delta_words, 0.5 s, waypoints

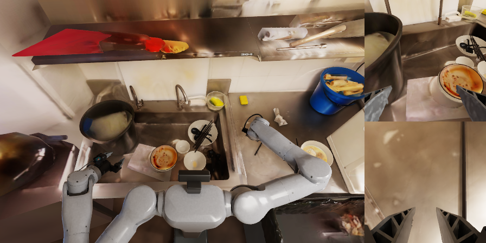R 404 1088 589, 20 94 28, 83 -1 -56, 24. L -370 968 420, 35 56 75, 91 -1 -41, 78. Camera 1302, -2 83 55, 100 3 0

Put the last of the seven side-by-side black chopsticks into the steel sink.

R right 69 up 3 near 15 tipaway 1 cw 2 close 1
